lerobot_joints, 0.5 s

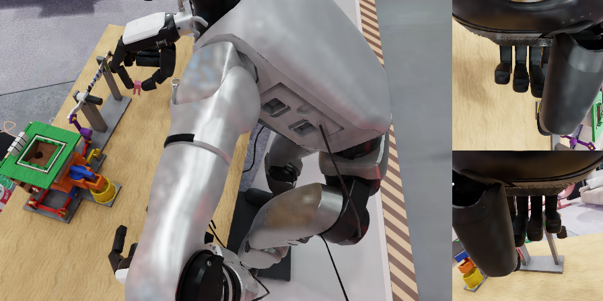R joints -6 -27 -19 -40 -46 -11 14, 226 -89 306, 12 52 -85, 94 22 27, 13, tips 5 98 210, -9 156 198, -14 79 131, -32 79 122, -51 87 115. L joints -21 87 -80 -10 -61 -64 40, 139 200 279, 56 -83 -7, -71 -52 48, 59, tips -52 -77 190, -71 -190 183, -50 -79 119, -66 -78 108, -83 -83 96. Camera -54 359 879, 8 -48 -87, -99 -17 0
{"right_j1.pos": -6.4, "right_j2.pos": -26.9, "right_j3.pos": -18.8, "right_j4.pos": -39.7, "right_j5.pos": -45.9, "right_j6.pos": -10.7, "right_j7.pos": 14.1, "right_grip.pos": 13, "right_thumb_x.pos": 5.4, "right_thumb_y.pos": 97.7, "right_thumb_z.pos": 210.2, "right_index_x.pos": -9.3, "right_index_y.pos": 156.3, "right_index_z.pos": 198.2, "right_middle_x.pos": -14.3, "right_middle_y.pos": 78.7, "right_middle_z.pos": 131.1, "right_ring_x.pos": -31.7, "right_ring_y.pos": 79.4, "right_ring_z.pos": 121.8, "right_little_x.pos": -51.5, "right_little_y.pos": 87.1, "right_little_z.pos": 115.2, "left_j1.pos": -20.6, "left_j2.pos": 87.4, "left_j3.pos": -80.2, "left_j4.pos": -9.8, "left_j5.pos": -60.6, "left_j6.pos": -64.3, "left_j7.pos": 39.7, "left_grip.pos": 56, "left_thumb_x.pos": -52.4, "left_thumb_y.pos": -77.2, "left_thumb_z.pos": 189.6, "left_index_x.pos": -71.0, "left_index_y.pos": -189.6, "left_index_z.pos": 183.5, "left_middle_x.pos": -49.7, "left_middle_y.pos": -79.2, "left_middle_z.pos": 119.2, "left_ring_x.pos": -65.6, "left_ring_y.pos": -78.5, "left_ring_z.pos": 108.0, "left_little_x.pos": -83.3, "left_little_y.pos": -83.3, "left_little_z.pos": 95.8}

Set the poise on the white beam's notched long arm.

{"right_j1.pos": -41.4, "right_j2.pos": -25.0, "right_j3.pos": -3.8, "right_j4.pos": -48.5, "right_j5.pos": -67.1, "right_j6.pos": 25.1, "right_j7.pos": 55.1, "right_grip.pos": 0, "right_thumb_x.pos": 5.4, "right_thumb_y.pos": 97.6, "right_thumb_z.pos": 210.2, "right_index_x.pos": -9.3, "right_index_y.pos": 156.0, "right_index_z.pos": 198.2, "right_middle_x.pos": -14.3, "right_middle_y.pos": 78.6, "right_middle_z.pos": 130.9, "right_ring_x.pos": -31.7, "right_ring_y.pos": 79.4, "right_ring_z.pos": 121.7, "right_little_x.pos": -51.4, "right_little_y.pos": 87.1, "right_little_z.pos": 115.2, "left_j1.pos": -20.6, "left_j2.pos": 87.4, "left_j3.pos": -80.2, "left_j4.pos": -9.8, "left_j5.pos": -60.6, "left_j6.pos": -64.3, "left_j7.pos": 39.7, "left_grip.pos": 59, "left_thumb_x.pos": -52.5, "left_thumb_y.pos": -77.3, "left_thumb_z.pos": 189.7, "left_index_x.pos": -71.0, "left_index_y.pos": -189.1, "left_index_z.pos": 183.5, "left_middle_x.pos": -49.7, "left_middle_y.pos": -79.2, "left_middle_z.pos": 119.0, "left_ring_x.pos": -65.6, "left_ring_y.pos": -78.5, "left_ring_z.pos": 108.0, "left_little_x.pos": -83.3, "left_little_y.pos": -83.3, "left_little_z.pos": 95.8}
